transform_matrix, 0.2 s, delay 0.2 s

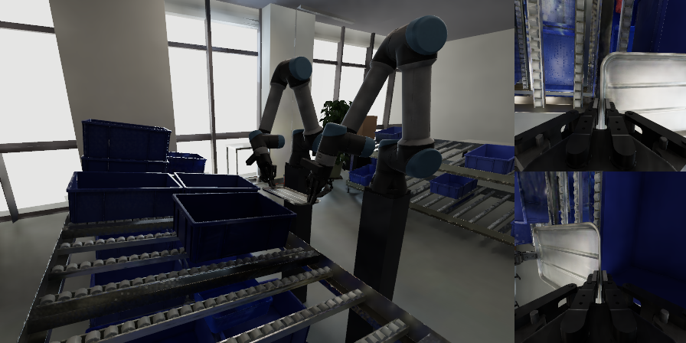R 416 -23 313, 7 66 -75, 16 -74 -65, 5. L 398 228 319, 16 -17 -97, 5 -98 18, 8. Camera 1037 874 670, -50 -83 -26, -86 51 0
right matrix: 0.985 0.156 0.067 0.416 0.073 -0.745 0.663 -0.023 0.153 -0.649 -0.745 0.313; gripper: 0.005
left matrix: 0.985 0.047 0.164 0.398 0.075 -0.982 -0.171 0.228 0.153 0.181 -0.972 0.319; gripper: 0.008

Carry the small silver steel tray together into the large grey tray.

right matrix: 0.985 0.158 0.070 0.415 0.072 -0.743 0.665 -0.045 0.157 -0.650 -0.743 0.317; gripper: 0.000
left matrix: 0.985 0.048 0.165 0.400 0.077 -0.982 -0.173 0.205 0.154 0.184 -0.971 0.320; gripper: 0.000
